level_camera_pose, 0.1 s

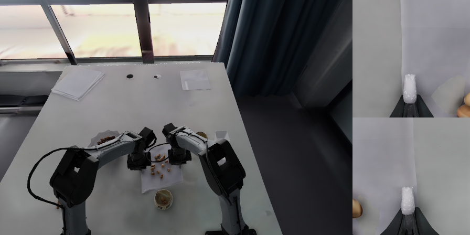R 18 843 394, 1 100 -1, 99 -1 13, 8. L -163 844 369, -1 100 -2, 99 1 14, 8. Camera 857, 0 78 63, 100 0 0
R504711349501600499599499513008 L459711342499600498599501514008

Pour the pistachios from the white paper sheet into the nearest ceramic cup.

R504710349501600499599499513000 L459710342500600498599500514000
